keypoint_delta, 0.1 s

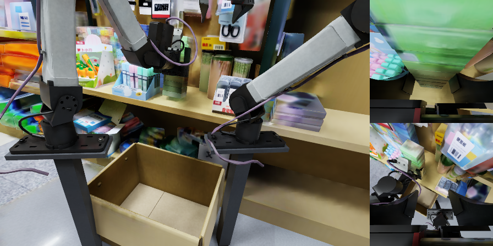R 95 -24 623, -11 55 83, 99 -1 14, 87. L -28 167 772, 27 18 95, 96 2 -28, 82. Camera 285, 2 46 89, 100 -5 0

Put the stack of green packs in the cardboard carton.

R500500500 L486464461492475500537491495
